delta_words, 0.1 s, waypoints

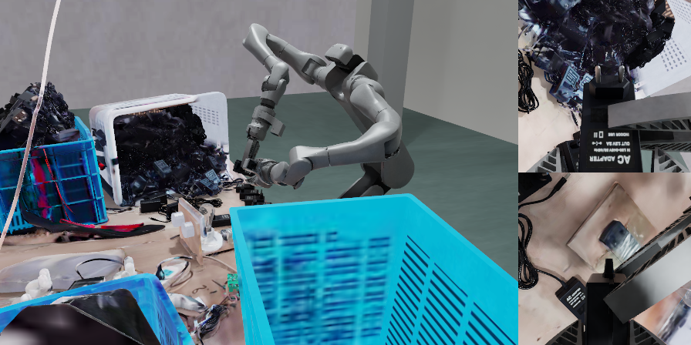R -51 607 1745, -34 85 -40, -28 -50 -82, 33. L -26 619 1709, -35 29 89, 35 -84 41, 67. Camera 843, 0 34 94, 100 0 0

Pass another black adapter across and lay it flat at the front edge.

R left 1 up 1 tipaway 0 close 33 L left 1 down 2 away 9 cw 1 close 40
